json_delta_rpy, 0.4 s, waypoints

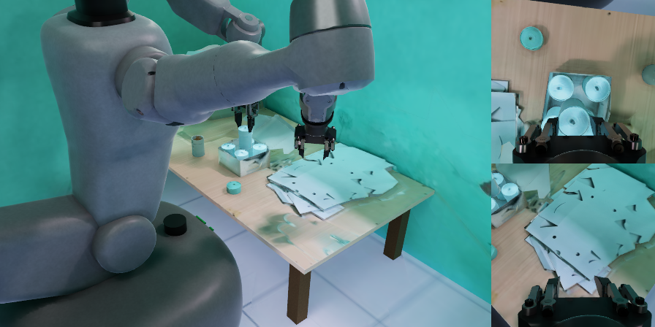R 394 -187 193, 35 36 -87, 71 -70 0, 46. L 427 146 126, 1 0 -100, -17 98 0, 40. Camera -324 -901 755, 51 70 -50, 81 -59 -1

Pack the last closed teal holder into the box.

{"right": {"position": {"x": 0.1, "y": -0.1, "z": 0.0}, "rotation": {"roll": 0.0, "pitch": -0.1, "yaw": 0.0}, "grip": 0.47}, "left": {"position": {"x": -7.0, "y": -1.3, "z": 1.6}, "rotation": {"roll": 0.1, "pitch": 0.3, "yaw": -0.1}, "grip": 0.00}}
